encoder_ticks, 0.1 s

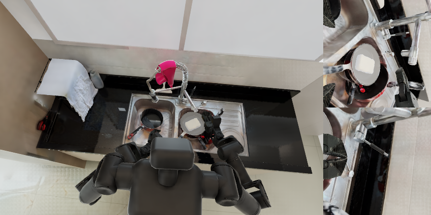R joints 19 -42 3 -128 -42 30 -15, 473 -250 126, 87 19 -46, 23 -97 3, 0. L joints 21 33 -30 -158 24 62 16, 282 -3 145, 63 -53 -57, -64 -76 1, 95. Camera -28 30 1258, 41 2 -91, 8 -100 2
2263,1572,2081,593,1565,2393,1872,0,2285,2424,1711,256,2323,2752,2232,95

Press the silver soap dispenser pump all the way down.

2120,1615,2099,628,1466,2567,1785,0,2285,2424,1711,256,2323,2752,2232,94
